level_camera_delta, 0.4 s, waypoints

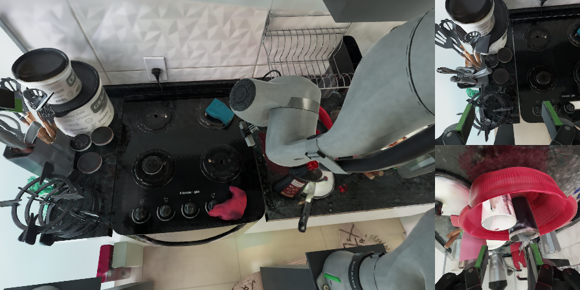R 263 603 410, 58 75 30, -36 -9 93, 60. L -375 322 239, -5 87 48, 100 1 7, 91. Camera 790, 4 88 48, 100 -5 0

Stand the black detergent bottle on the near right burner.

R489446429521567539501
